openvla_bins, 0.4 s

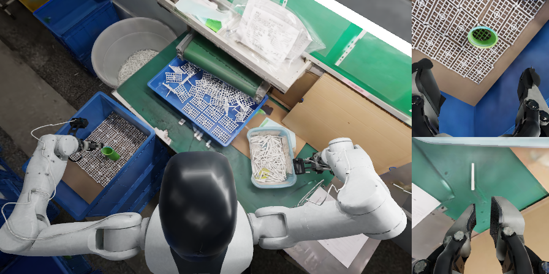R 488 133 1028, -3 31 95, -8 -95 30, 16. L -555 40 1077, 3 3 100, 100 4 -3, 91. Camera 1124, -2 -31 -95

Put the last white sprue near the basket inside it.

139 144 149 127 131 136 35 128 128 128 128 128 128 194
